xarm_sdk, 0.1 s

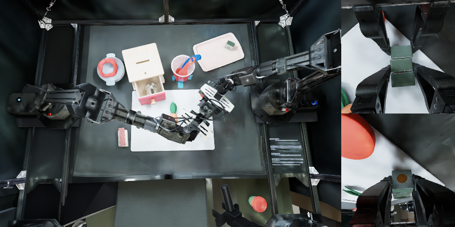R -42 -167 26, -31 28 -91, -67 -74 1, 37. L -68 -141 31, 45 -42 -79, -67 -74 2, 37. Camera -240 -2 888, 22 -1 -98, -2 -100 1
right.set_servo_cartesian([-41.8, -167.0, 26.2, 179.5, 24.7, -42.5])
right.set_gripper_position(493)
left.set_servo_cartesian([-68.2, -141.5, 30.7, 178.8, -38.0, -41.4])
left.set_gripper_position(500)

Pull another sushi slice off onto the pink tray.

right.set_servo_cartesian([-28.9, -177.5, 28.5, 179.5, 24.7, -42.4])
right.set_gripper_position(268)
left.set_servo_cartesian([-67.2, -141.3, 30.0, 179.1, -38.1, -41.4])
left.set_gripper_position(267)
